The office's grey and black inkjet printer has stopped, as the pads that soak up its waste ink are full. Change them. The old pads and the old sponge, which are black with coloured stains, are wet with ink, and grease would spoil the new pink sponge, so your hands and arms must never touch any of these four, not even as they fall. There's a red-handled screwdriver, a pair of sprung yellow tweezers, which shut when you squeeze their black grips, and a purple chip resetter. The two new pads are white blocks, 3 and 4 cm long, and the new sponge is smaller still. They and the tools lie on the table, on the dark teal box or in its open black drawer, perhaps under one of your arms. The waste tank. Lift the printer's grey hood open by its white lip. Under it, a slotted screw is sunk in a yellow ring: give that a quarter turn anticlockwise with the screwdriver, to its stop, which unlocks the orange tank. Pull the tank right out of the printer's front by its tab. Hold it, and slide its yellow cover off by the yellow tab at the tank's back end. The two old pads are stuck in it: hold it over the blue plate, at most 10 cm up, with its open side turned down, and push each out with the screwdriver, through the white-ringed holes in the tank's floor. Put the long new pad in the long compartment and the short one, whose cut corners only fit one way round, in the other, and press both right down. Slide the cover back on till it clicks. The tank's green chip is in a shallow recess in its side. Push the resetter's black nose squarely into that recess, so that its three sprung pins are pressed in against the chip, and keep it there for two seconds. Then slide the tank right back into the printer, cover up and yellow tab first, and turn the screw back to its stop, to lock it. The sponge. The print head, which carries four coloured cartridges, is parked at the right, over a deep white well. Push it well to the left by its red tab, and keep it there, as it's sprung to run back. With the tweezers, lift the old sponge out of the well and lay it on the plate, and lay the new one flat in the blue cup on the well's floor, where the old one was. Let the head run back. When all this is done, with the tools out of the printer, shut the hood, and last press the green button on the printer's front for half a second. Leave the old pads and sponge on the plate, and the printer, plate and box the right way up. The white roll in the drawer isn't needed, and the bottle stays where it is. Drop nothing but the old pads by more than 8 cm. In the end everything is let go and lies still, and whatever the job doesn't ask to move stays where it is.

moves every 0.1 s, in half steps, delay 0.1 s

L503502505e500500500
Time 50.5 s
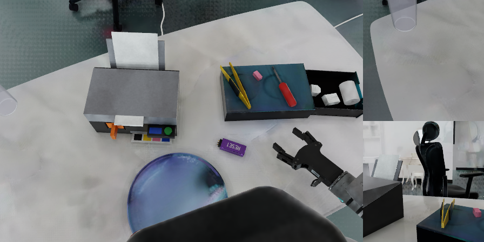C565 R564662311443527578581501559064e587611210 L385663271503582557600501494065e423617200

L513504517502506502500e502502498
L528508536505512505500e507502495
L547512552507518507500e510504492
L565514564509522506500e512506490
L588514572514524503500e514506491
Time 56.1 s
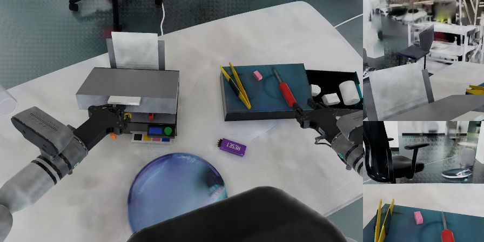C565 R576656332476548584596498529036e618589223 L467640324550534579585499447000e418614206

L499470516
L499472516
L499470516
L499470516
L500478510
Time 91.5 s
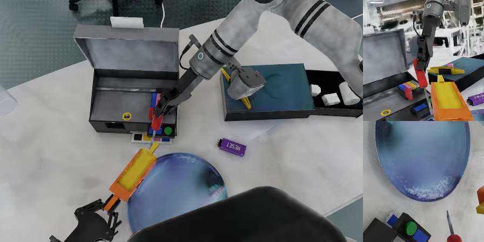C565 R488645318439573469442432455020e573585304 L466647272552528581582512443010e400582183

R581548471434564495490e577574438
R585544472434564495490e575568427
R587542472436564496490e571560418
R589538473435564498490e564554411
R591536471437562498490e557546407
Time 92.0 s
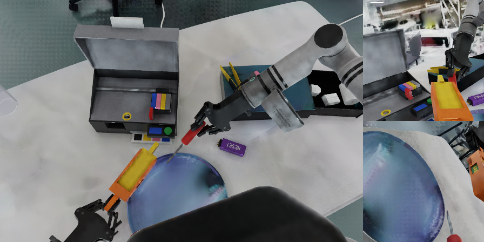C565 R510655312422556471437432538020e592602287 L466647272552528581582512443010e400582183

R589534471440560496490e549536404
R588530468444558497490e543528404
R586528466447554498490e537520405
R582524465451550499490e527514412
R576520468458546498490e520508416
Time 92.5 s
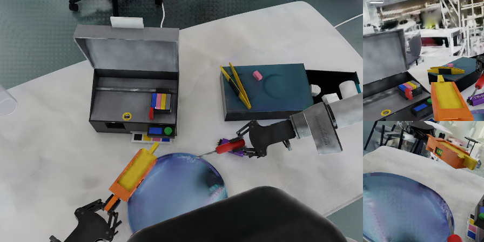C565 R532662305412547489472469591020e603610264 L466647272552528581582512443010e400582183

R568518466464540499490e515504425
R557514468469534500490e510500437
R546510472476526499490e506498450
R532506480482518499490e503498464
R517504487490510500490e502500480
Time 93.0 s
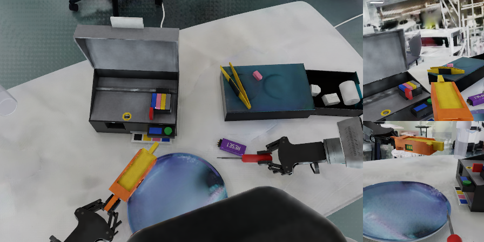C565 R547665298412547504503497600020e607611248 L466647272552528581582512443010e400582183

R505502493e500500492
hold
hold
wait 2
R500524500
R500544500
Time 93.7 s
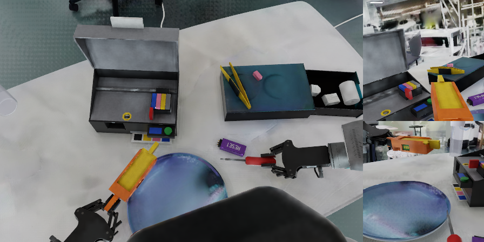C565 R549667297412547505506499600020e606611246 L466647272552528581582512443010e400582183

R498538500
R498530502
R498528502
R498526500
R498516500
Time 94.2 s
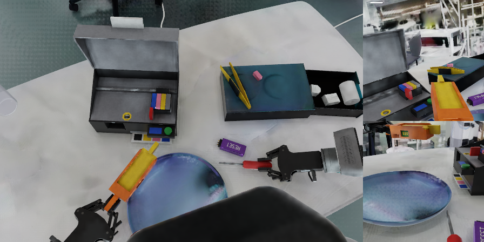C565 R549675297412546506506500600020e604613250 L466647272552528581582512443010e400582183

R498514500
R500514500
R500516500
R498516502
R498516502
